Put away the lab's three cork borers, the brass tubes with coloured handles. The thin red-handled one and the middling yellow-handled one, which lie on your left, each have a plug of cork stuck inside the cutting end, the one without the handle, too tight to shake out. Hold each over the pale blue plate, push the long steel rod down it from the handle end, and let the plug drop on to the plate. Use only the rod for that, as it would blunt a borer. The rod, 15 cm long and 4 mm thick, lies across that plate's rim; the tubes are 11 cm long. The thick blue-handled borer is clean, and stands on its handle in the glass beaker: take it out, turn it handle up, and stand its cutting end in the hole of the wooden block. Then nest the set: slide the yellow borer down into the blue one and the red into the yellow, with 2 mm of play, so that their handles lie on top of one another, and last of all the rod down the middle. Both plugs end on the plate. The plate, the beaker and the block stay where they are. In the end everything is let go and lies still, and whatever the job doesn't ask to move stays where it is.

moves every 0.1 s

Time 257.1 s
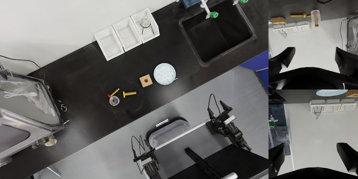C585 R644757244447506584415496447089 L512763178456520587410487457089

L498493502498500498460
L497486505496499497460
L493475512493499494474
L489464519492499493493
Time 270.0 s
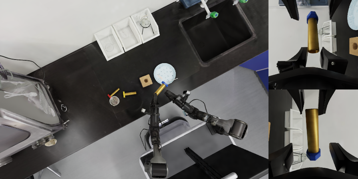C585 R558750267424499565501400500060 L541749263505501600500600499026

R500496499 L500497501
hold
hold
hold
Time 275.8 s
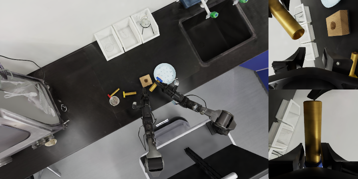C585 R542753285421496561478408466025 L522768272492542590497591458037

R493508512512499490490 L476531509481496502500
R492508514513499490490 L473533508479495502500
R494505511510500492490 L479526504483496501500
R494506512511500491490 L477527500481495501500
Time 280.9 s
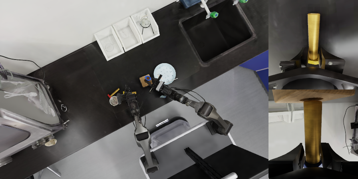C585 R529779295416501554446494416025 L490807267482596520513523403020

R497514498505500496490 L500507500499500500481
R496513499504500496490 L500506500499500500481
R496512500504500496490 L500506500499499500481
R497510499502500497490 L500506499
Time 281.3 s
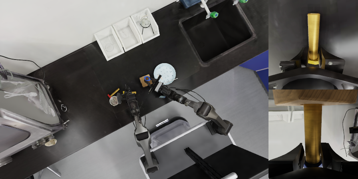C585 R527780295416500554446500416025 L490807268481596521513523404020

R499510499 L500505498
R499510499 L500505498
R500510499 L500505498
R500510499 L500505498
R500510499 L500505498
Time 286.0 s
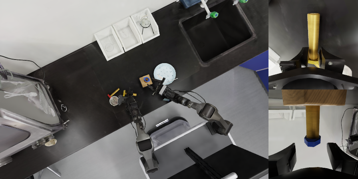C585 R536780289416499554446500416051 L490802268477585547477542412020

R523522502482503497500 L497451524521519517490
R518524510477504497500 L498449524522518518490
R516528515473505496500 L499447523522518519490
R516533515471505495500 L499445523523517519490
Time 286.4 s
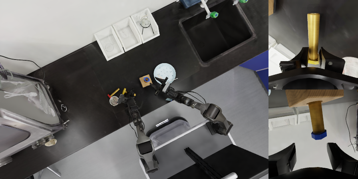C585 R540779291418506556443482420051 L490798271476575562454547425020

R517535514471506495469 L500443522523517519490
R517533513472507495469 L501440522524516520490
R517531512472508496482 L503438520524516520490
R518530511472508496500 L503436519525515521490
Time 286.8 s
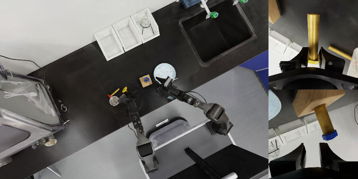C585 R544781295422520558439461432021 L491793273477563575433545441020

R520531511472509496500 L504434517526513520490
R522532510473510495500 L504433515527512521490
R523532509474510495500 L504431513528511521490
R524532507474511495500 L504429512528510521490
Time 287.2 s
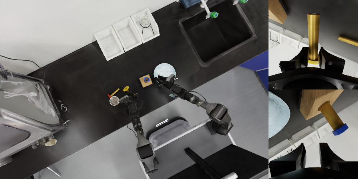C585 R549783298427533560434444450021 L493788274480548586417538459020

R526532506473512495500 L503427509529509521490
R526532505474512495500 L504425507529508522490
R528533504474513495500 L505425504529508523490
R529533503474514495500 L506424502530507524490
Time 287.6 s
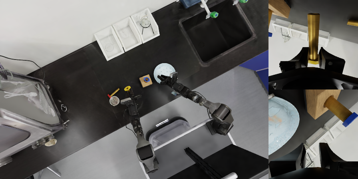C585 R555784301434546559430433473021 L495780274483530594407527474020

R530533502474514494500 L507424499531506524490
R531533501474515494500 L507423496531505524490
R533533500474516494500 L507423493531504523490
R534534498475516494500 L506423490531503523490
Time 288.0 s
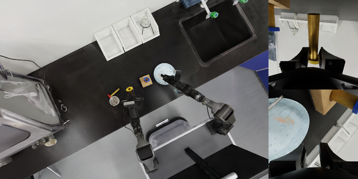C585 R562785302442557558430429500021 L498772273487511599401509486020

R535534496475517494500 L503431492527501517490
R536534495476517493500 L501439495522500511490
R537533494476517492500 L499447497518499506490
R538533494476517492500 L498450498517499504490
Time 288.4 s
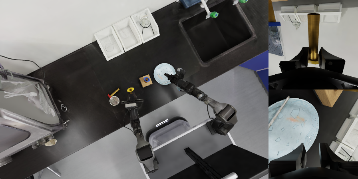C585 R568786302450566556433430523021 L499768272489502599401502489020

R539533492476518491500 L498451498516499503490
R540533490476519491500 L498451498516499503490
R541533488476520491500 L498457498515499503490
R542533487476520491500 L497468499512499502490
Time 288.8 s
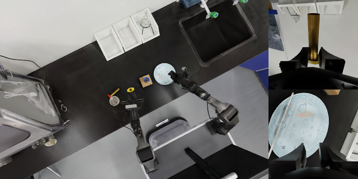C585 R576787302460576551442436551021 L499760271489493599401500489020

R544533486477520490500 L497480500508499501490
R545532485477520489500 L498490500504499500490
R543532483477519489500 L499496500
R541531483479517488500
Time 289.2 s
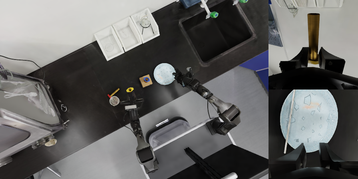C585 R584787301470584546455445570021 L498756272488488598401500488020

R538531483481514488500
R531531483484510489500
R530531483485508488500
R529531483486508488500
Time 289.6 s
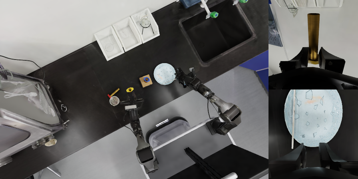C585 R588787300475587542462451579021 L498756272488488598401501487020

R530531483485508488500
R531530483485508488500
R531530483485508488500
R531530482485508488500
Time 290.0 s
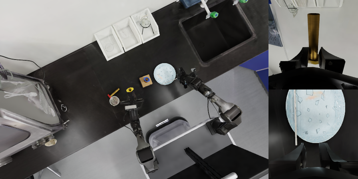C585 R590787300478589540468454583021 L498756272488488598401501487020

R528530482486506488500
R525530483487504488500
R523530484488502488500
R523530484489501488500
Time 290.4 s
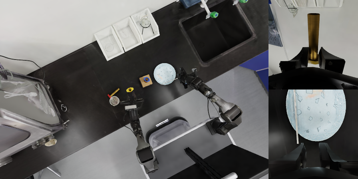C585 R591786300479589539471456585021 L498756272488488598401501487020

R523531484489501488500
R523532483488501488500
R521530484489501489500
R517525486491501491500
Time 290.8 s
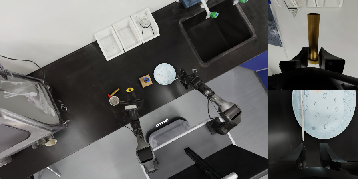C585 R595791298485593535469462587021 L498756272488488598401501487020

R512516489494501494500
R507508493496500496500
R504503496
R502501498
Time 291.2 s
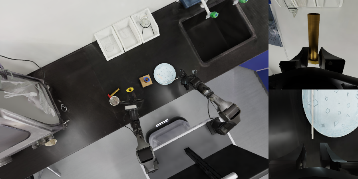C585 R597794295489595530468468589021 L498756272488488598401501487020

hold
hold
hold
R497504502
R495508503
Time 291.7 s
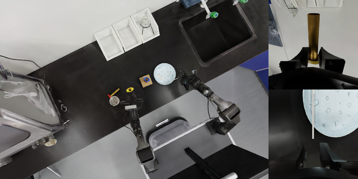C585 R597794295489595530467468589021 L498756272488488598401501487020

R492514504
R489517505
R488516506
R488514506502500502500
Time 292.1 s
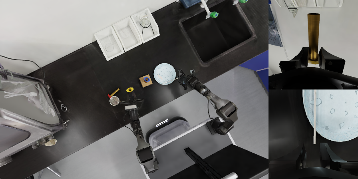C585 R596800296491595529467470590021 L498756272488488598401501487020

R490511505502500502500
R491509505502500502500
R492507505502500502500
R493506505502500502500
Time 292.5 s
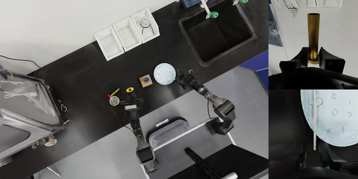C585 R596805297491595529467470590021 L498756272488488598401501487020

R493502504502500502500
R493499503502500502500
R494496502502500502486
R494496502502500502486
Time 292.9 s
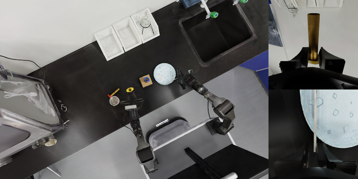C585 R595806298490595529467470589009 L498756272488488598401501487020

R494496502502500502494
R495497501
R497497501
R498498501
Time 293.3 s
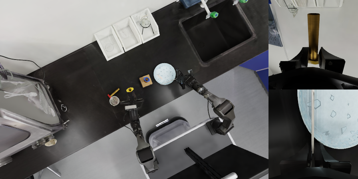C585 R594806298489595530468468589004 L498756272488488598401501487020

R499498501501500500496
R499498500
hold
hold
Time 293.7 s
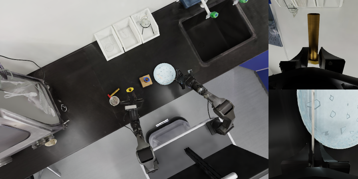C585 R594806298489595530468468589002 L498756272488488598401501487020

hold
R500494500
R500488500
R501476500
R503466500501499500499
R503463507505496500499
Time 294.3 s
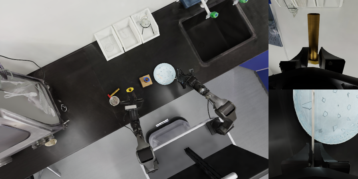C585 R593798299488594533468465588002 L498756272488488598401501487020

R503464515509493500499
R502470524514490499499
R503473533518488498499
R501473538521487498499
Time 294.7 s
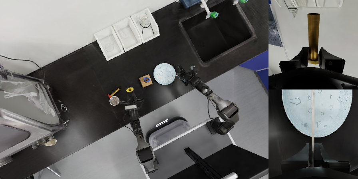C585 R593789306485589544459454579002 L498756272488488598401501487020

R500471539523486499499
R498468537523486499499
R497466535523485498499
R497466531523485497499
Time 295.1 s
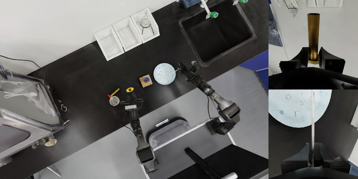C585 R593781316479577560448439560002 L498756272488488598401501487020

R496465529523485497499
R495462527524484497499
R493461526524484497499
R492459523524484497499
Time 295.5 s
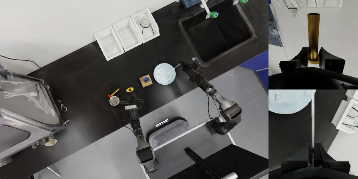C585 R591773324471564571437431537002 L498756272488488598401501487020

R491458520524484497499
R491457517524483497499
R490457514524483496499
R489456511524483496499 L509499510501504500490
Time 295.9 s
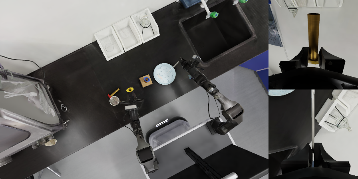C585 R589763329462550578430430510002 L498756272488487598401500488020

R488456509524483496499 L519498520502508500490
R488458506521485497499 L527496528502511499490
R489462503519486498499 L536500532501514499490
R490464501518488498499 L538502532501514499490
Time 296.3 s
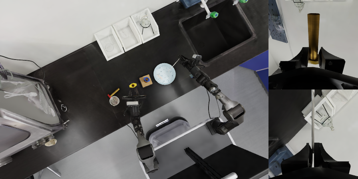C585 R586755331453537580426434487002 L505751280498482598400500498020

R491465499517488499499 L538499530502514500490
R491466498517488499499 L538496528502514500490
R491466497517488499499 L538493526502513500490
R493472498513491500499 L527497517501509499490
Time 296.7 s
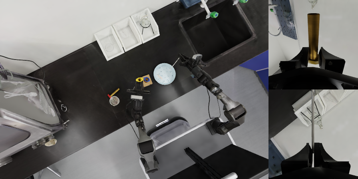C585 R584749331445529578425441469002 L516748289512478597401499512020

R493472497513491500499 L528496516501509500490
R493471495513490500499 L531495518501510500490
R492469494515489500499 L536492521502512500490
R494473495512492501499 L528495515501509500490
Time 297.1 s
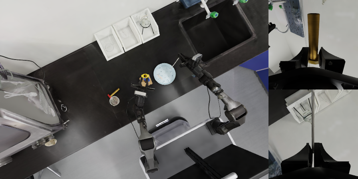C585 R582744330439522576427448456002 L526745294523474594403497523020

R493473494512492501499 L530498514500509500490
R493473492512491500499 L533500516500509500490
R493470491514489500499 L538500518500511500490
R493470489515488500499 L542505518499512500490
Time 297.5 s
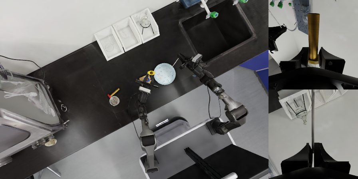C585 R580740328433517572429457444002 L537744299534472590406494534020

R493470488515488500499 L543511517498511500490
R493472487515489500499 L540514516497510500490
R493473486514489500499 L537521515495509500490
R494473485514489500499 L533526514494508500490
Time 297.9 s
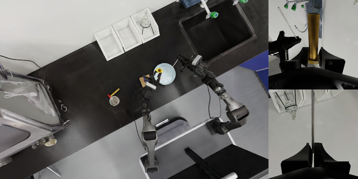C585 R577735324425511565435469430002 L551749304546474585412493546020

R495474485514489500499 L530527513494507500490
R496475484514489500499 L526532512493505499490
R496476484513489500499 L523534510492504499490
R497477484512489501499 L520535509492503499490
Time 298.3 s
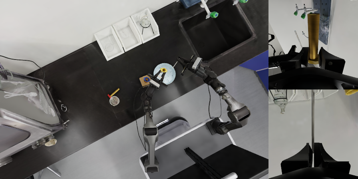C585 R575731320418507557443482420002 L559760306553479582416494553020

R497479483512490501499 L517537508492503499490
R497479483512490501499 L516537507492502499490
R497480483511490501499 L515537506491502499490
R488481483509491502499 L509522505493500498490
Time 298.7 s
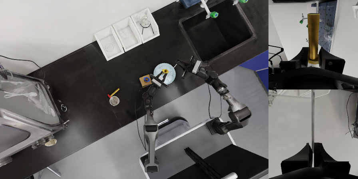C585 R572729313411505546454497411002 L566776306558487580419498558020

R482482484507493503499 L504508504496499498490
R484482489505496505499 L500496504499498498490
R483485492502498506499 L498490504500498498490
R483488495500500506499 L498490503499498498490
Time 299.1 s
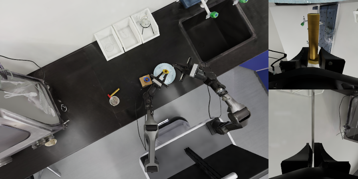C585 R567727308408504540461504408002 L567778307559488580419498559020

R484488498498501507499 L498492503499498498490
R487490502497502507499 L498493503
R491491505497503506499 L498493502
R494493506497503506499 L499492501
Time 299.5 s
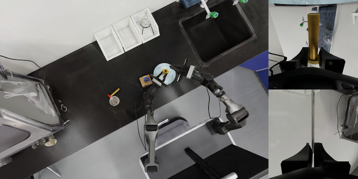C585 R562726306408503539462505408002 L566778307558489581419500558020

R495494505497503506499 L499493501
R495495505497503506499 L500495500
R494496505497503506499
R496496505497503506499
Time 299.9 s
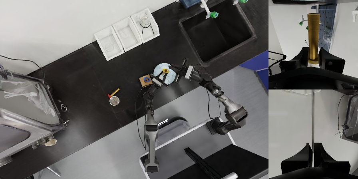C585 R560727306408503540461505408002 L566776307557488581418500558020

R498495505497502506499
R500493505497502506499
R500493505497502506499
R501493505497502506499
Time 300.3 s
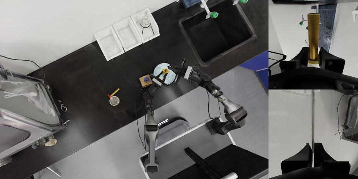C585 R559728306408503540461505408002 L566776307557488581418500558020

R501493505497502506499
R501494504497501505499
R500495503498501503499
R500496501
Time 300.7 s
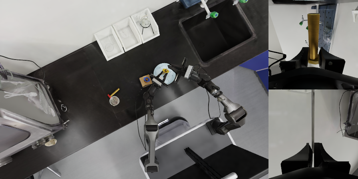C585 R559727307409500541459501409002 L566776307557488581418500558020

R500496501
R500497500
R500498500
hold
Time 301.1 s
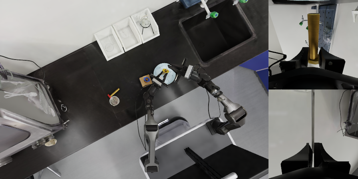C585 R559726307409500541459501409002 L566776307557488581418500558020

hold
R501501500
R502504501
R503507501
R504510502
R504512502
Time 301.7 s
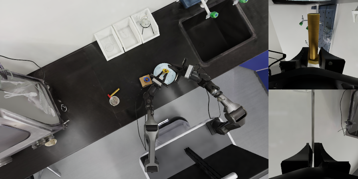C585 R560727308409500542458500409002 L566777307557488581418500558020

R503512502
R503515501
R503517501
R502522501
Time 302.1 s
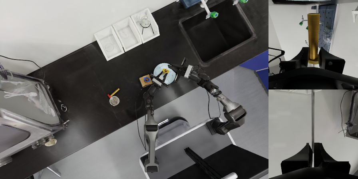C585 R560731308409500542458500409002 L566777307557488581418500558020

R501524501
R500528499
R499531498
R499534497
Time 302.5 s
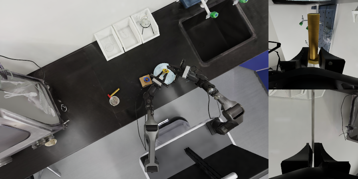C585 R561741309410501543457499410002 L566777307557488581418500558020

R498536496502498501499
R498535495502498502499
R498534494503497502499
R497529494503497502499
